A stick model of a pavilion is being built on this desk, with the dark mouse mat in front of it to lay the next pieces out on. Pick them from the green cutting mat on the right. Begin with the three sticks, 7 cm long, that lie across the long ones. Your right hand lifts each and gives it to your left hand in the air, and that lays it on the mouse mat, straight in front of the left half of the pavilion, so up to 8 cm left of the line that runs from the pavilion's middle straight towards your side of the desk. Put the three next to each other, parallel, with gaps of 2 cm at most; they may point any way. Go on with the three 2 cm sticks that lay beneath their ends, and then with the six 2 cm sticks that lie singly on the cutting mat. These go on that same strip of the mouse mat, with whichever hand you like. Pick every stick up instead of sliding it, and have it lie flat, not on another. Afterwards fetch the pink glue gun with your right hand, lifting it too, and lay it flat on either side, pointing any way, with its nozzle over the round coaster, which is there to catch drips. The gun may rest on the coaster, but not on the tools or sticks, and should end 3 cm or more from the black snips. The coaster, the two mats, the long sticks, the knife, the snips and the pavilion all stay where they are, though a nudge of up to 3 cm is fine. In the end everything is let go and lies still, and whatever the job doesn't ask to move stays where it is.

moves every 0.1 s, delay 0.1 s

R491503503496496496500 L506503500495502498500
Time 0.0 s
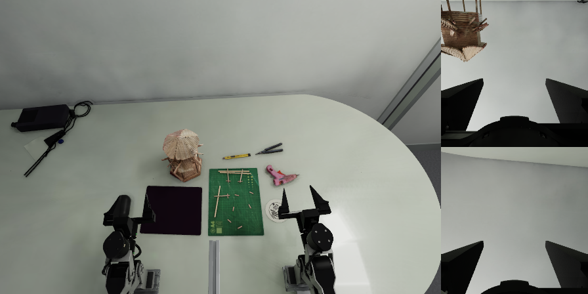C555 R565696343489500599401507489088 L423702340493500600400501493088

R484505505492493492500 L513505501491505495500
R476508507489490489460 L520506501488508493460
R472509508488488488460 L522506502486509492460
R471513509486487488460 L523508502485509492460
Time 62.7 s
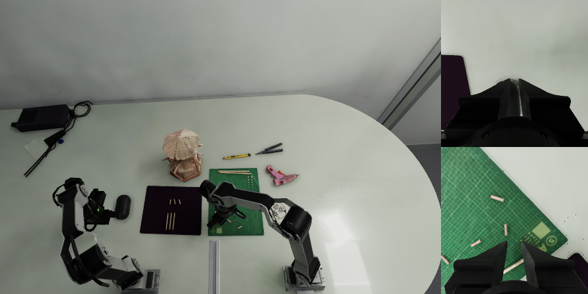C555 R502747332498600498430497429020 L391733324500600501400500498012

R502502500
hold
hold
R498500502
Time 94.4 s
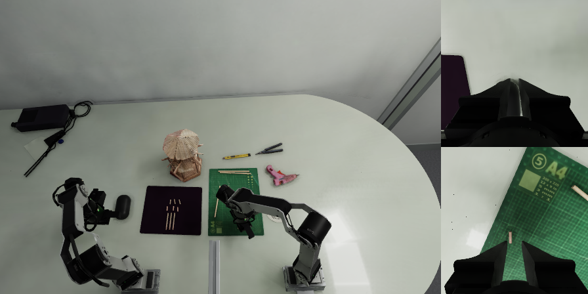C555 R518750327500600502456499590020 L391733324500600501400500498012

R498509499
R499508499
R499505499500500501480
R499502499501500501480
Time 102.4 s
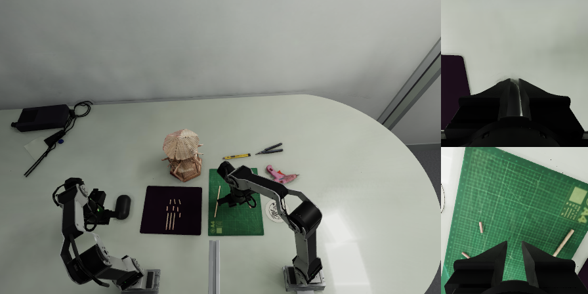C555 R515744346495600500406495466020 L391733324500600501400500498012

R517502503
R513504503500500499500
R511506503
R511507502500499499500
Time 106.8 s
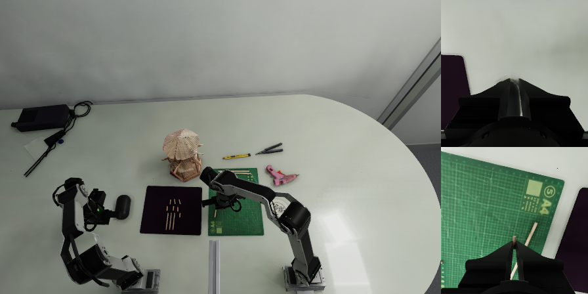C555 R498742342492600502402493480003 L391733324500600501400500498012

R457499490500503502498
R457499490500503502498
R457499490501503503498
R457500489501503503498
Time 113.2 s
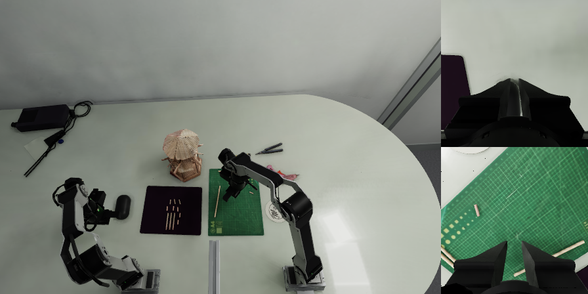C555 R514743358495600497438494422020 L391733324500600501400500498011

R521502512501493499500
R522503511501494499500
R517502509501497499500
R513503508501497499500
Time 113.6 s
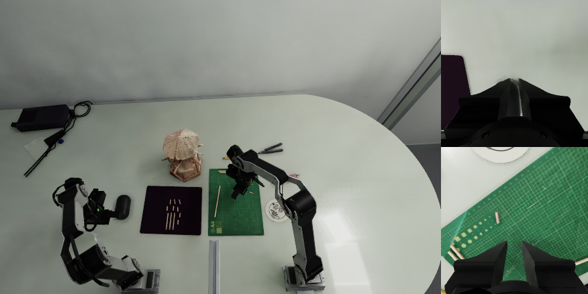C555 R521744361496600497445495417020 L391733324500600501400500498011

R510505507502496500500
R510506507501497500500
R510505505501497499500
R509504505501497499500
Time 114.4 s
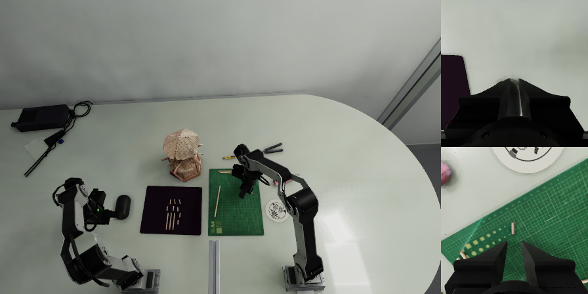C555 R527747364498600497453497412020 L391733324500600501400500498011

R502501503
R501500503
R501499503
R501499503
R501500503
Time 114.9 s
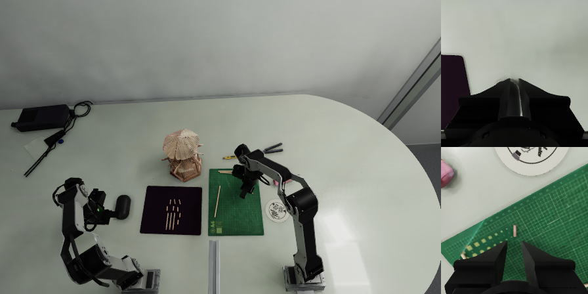C555 R528748365498600497453497412020 L391733324500600501400500498011

R500499502
hold
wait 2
R505504495
R510507491
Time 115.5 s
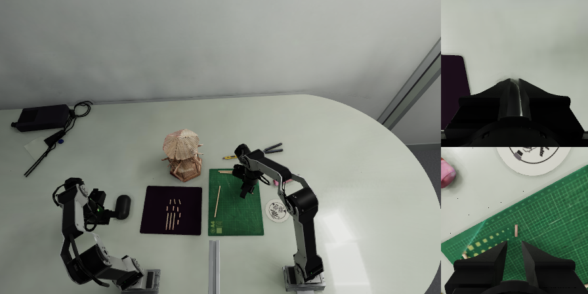C555 R528748365498600498454498411020 L391733324500600501400500498011

R509510491
R504510495
R501509499
R501508499
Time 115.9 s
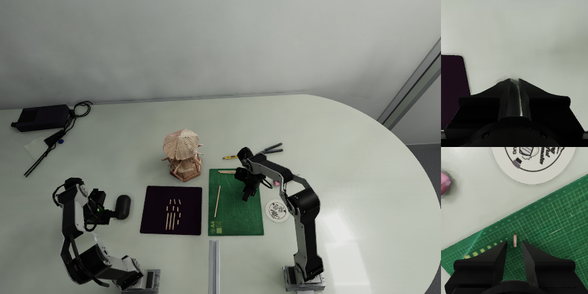C555 R530751363498600499453498412020 L391733324500600501400500498011

R501506498499500500480
R501503498499500500480
R500501499499500500492
hold
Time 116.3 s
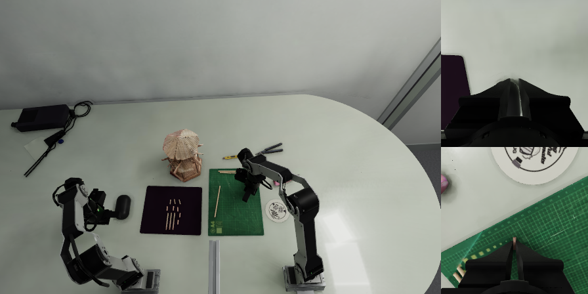C555 R531752363498600498453498412003 L391733324500600501400500498011

hold
R500502499
R500495499
R500489499
R493483496500503500499
R485478495501506501499
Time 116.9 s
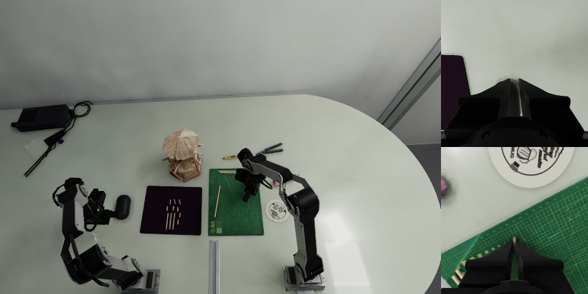C555 R531751362499600496452496412003 L391733324500600501400500498011

R474480491501508502499
R466483488502510502499
R463487485501510502499
R462489484501509501499
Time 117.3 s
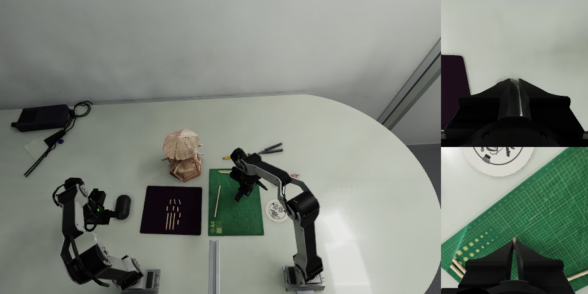C555 R525746359498600497441497419003 L391733324500600501400500498011

R462491484501510501499
R462493483500509502499
R463494482500509502499
R463496482500510501499
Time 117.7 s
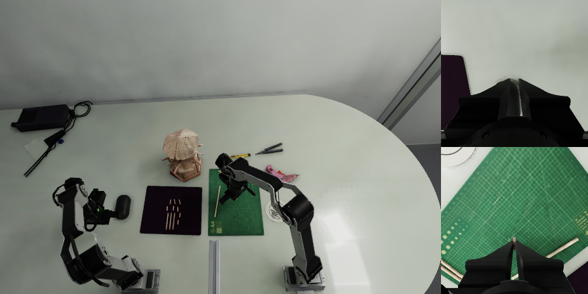C555 R511743353496600498427496431003 L391733324500600501400500498011

R462496482500510501498
R462497482500509501498
R463497482500509501498
R463498481500510501498
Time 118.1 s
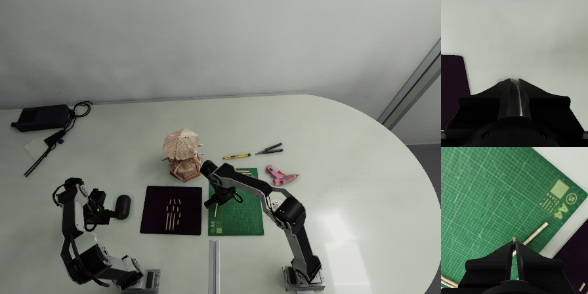C555 R499742347495600499417495445003 L391733324500600501400500498011

R463498481500510501498
R463499481500510501498
R463499481500510501498
R464500481500510501498
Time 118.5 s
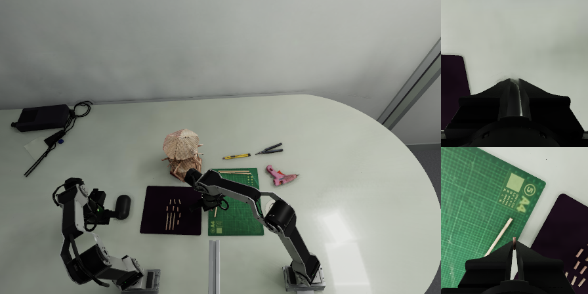C555 R486742341493600500409494460003 L391733324500600501400500498011

R464500481500510501498
R464501481500510501498
R464502481500510501498
R464503481500510501498
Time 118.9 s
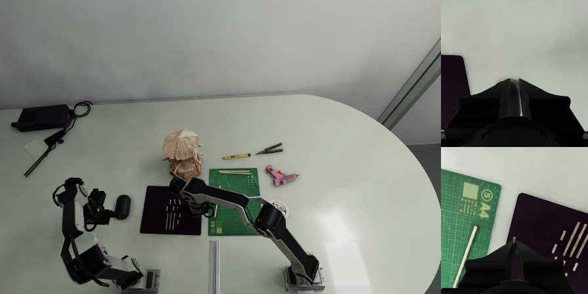C555 R474742335492600501403492476003 L391733324500600501400500498011

R465505482500510501498
R466506482500509500498
R478505487500505500498
R482508489500504500498
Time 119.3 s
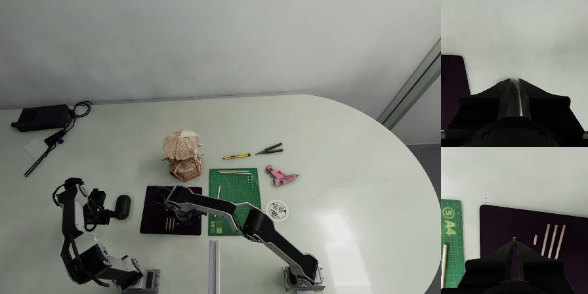C555 R462744329491600502401492490003 L391733324500600501400500498011

R484509491500506500498
R484509492500506500498
R487507491500505500498
R491507493
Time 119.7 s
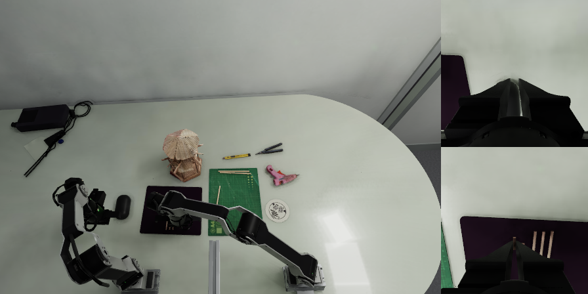C555 R457747326491600502400491498003 L391733324500600501400500498011

R495507496
R497507498
R496507499
R497507498
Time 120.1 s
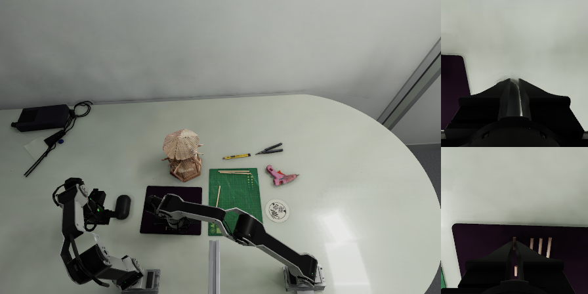C555 R455750325492600502400492499003 L391733324500600501400500498011

R497507498
R497504498
R498502498
R499500498
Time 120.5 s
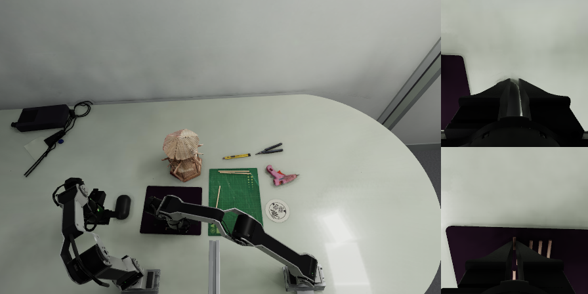C555 R455752325491600503400491499003 L391733324500600501400500498011

R499499498
R498499498
R498499498
R499500498
R499500498
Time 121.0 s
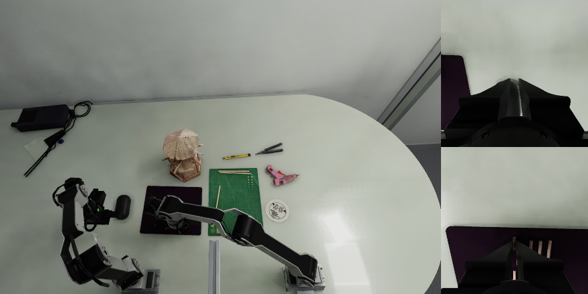C555 R455752325492600503400492499003 L391733324500600501400500498011

hold
hold
hold
hold
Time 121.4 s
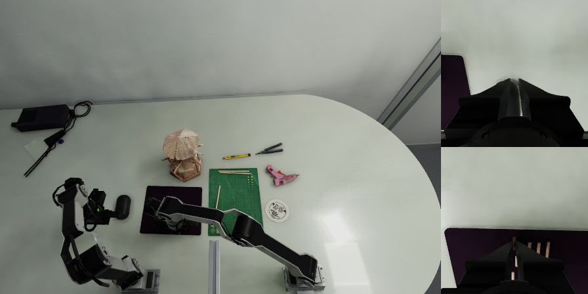C555 R454752324491600503400491499003 L391733324500600501400500498011

hold
R501500501500501500514
R501500501500501500510
R501500501500500500507
hold
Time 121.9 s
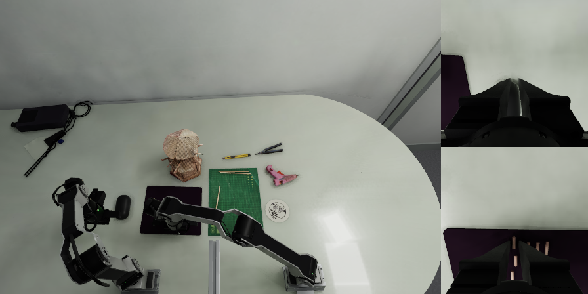C555 R454752324491599503400491499012 L391733324500600501400500498011

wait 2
R500495500
R500491500
R508484504
R513478509
R521477516500497501500
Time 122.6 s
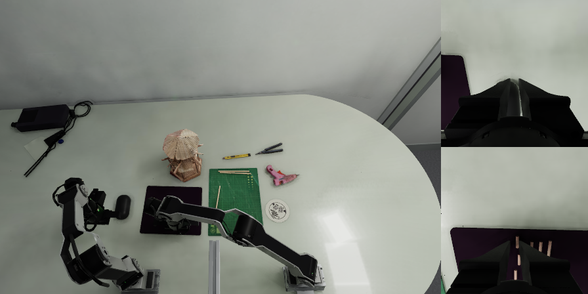C555 R456750324492600503400492499012 L391733324500600501400500498011

R527481520500495500500
R532485522500496500540
R532487522500496500540
R532488522501496501531
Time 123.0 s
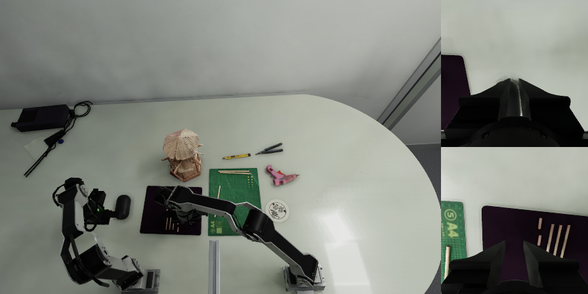C555 R466744330493600502401493491035 L391733324500600501400500498011

R531489522501496501512
R532490522500496501500
R531490522500496501500
R532491523501496501500
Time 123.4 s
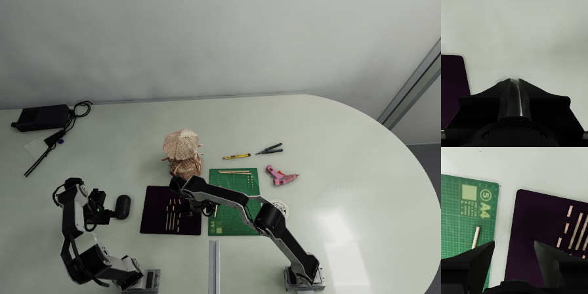C555 R477742338493600501402494483056 L391733324500600501400500498011

R532491523501496500500
R532492523501497500500
R532493522501497500500
R533493522500496500500
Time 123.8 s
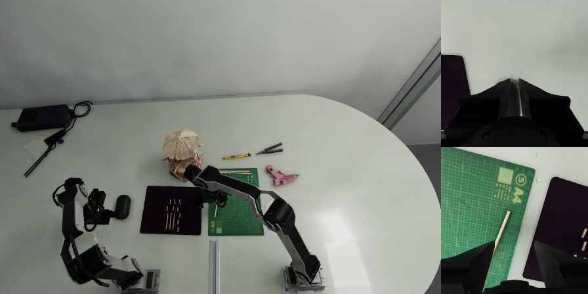C555 R489740345494600501403494475056 L391733324500600501400500498011

R533493523500496500500
R534494523501497501500
R535495521500497500500
R534495521500496500500
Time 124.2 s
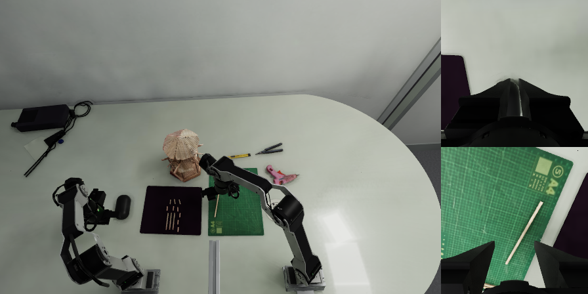C555 R500738353494600500406495468056 L391733324500600501400500498011

R533495522501496500500
R534495521500497500500
R535496521500497500500
R535496522500497500500
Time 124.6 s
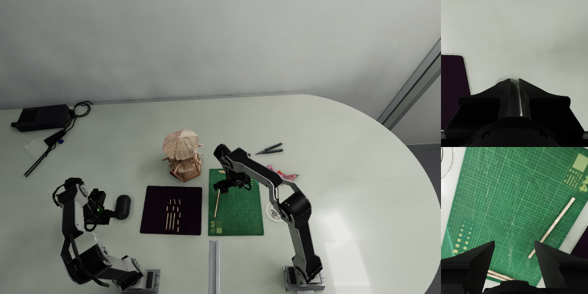C555 R512737361495600500408495460056 L391733324500600501400500498011

R535496522501496500500
R534497521500496500500
R534497522501497500500
R534497523501497500500
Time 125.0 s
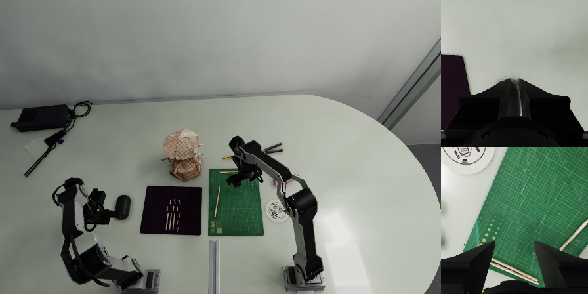C555 R524737368495600499412495453056 L391733324500600501400500498011

R535498522500496499500
R535499522500496499500
R535500523500497499500
R535502522501497499500
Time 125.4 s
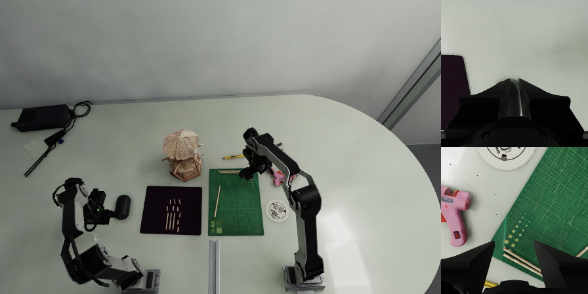C555 R535736375496600498416496446056 L391733324500600501400500498011

R535503522501497499500
R523502515
R521502513500499500500
R520503512500497500500
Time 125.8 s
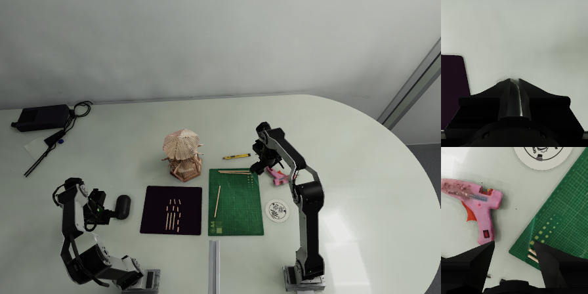C555 R545737382496600499418496443056 L391733324500600501400500498011

R520503513500497499500
R515503510
R511504508501499500500
R509506506
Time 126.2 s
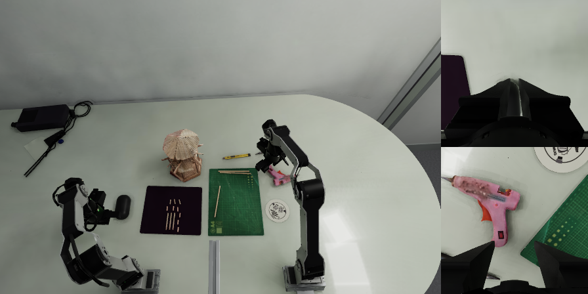C555 R551738385497600498420496440056 L391733324500600501400500498011

R509506506501499500500
R508506506500498499500
R507505506
R507505506
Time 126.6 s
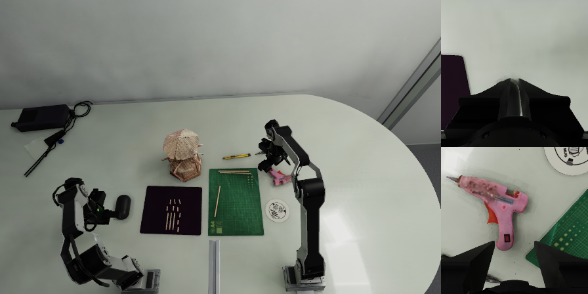C555 R553741386497600498422496438056 L391733324500600501400500498011

R507504506501499500500
R506503506
R504501505
R502500504
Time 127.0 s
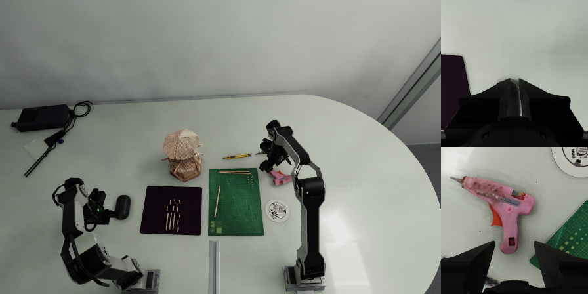C555 R555742387497600497422496437056 L391733324500600501400500498011

R501499504
R501499504
R501499503
R501499503
R501499503
R500499502
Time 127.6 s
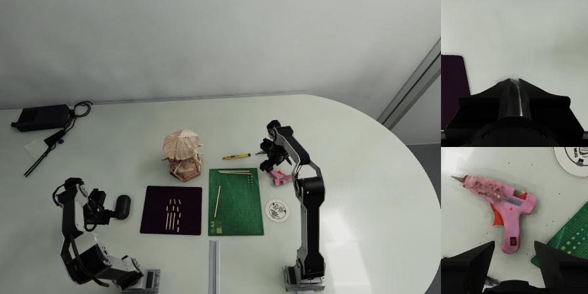C555 R555743388497600498422496437056 L391733324500600501400500498011

hold
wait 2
R500507500
R500515500
R500519499
